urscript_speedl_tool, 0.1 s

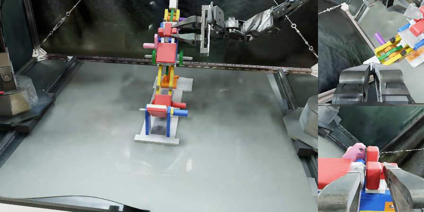R 48 337 908, -99 3 10, 5 -72 69, 19. L 21 241 1022, 64 76 16, -59 61 -53, 0. Camera 587, 0 56 83, 100 0 0

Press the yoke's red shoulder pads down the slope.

speedl(in_tool([0.004, -0.003, 0.006, 0.00, 0.00, 0.00]), a=5) # right
rq_move(184) # right
speedl(in_tool([0.000, 0.000, 0.000, 0.00, 0.00, 0.00]), a=5) # left
rq_move(255) # left
